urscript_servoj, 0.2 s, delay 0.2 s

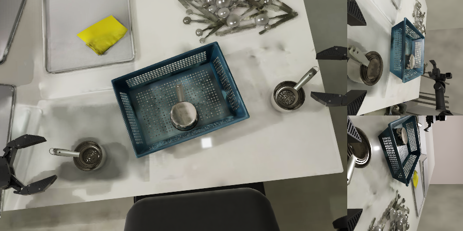R joints 9 -38 -20 -77 -24 -8 92, 389 -349 80, 32 90 -31, 94 -34 -2, 108. L joints 27 39 32 -84 30 -15 -99, 248 378 87, 25 -91 -32, -96 -28 3, 108. Camera 151 -17 857, 21 7 -97, -11 -99 -9
servoj([0.1494, -0.6554, -0.3577, -1.3496, -0.4169, -0.1333, 1.6050]) # right
rq_move(0) # right
servoj([0.4776, 0.6839, 0.5659, -1.4644, 0.5265, -0.2618, -1.7277]) # left
rq_move(0) # left

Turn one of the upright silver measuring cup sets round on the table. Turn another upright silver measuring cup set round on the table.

servoj([-0.0024, -0.7250, -0.1896, -1.1234, -0.5031, -0.2828, 1.7073]) # right
servoj([0.3782, 0.7764, 0.3933, -1.2924, 0.6181, -0.3975, -1.7948]) # left
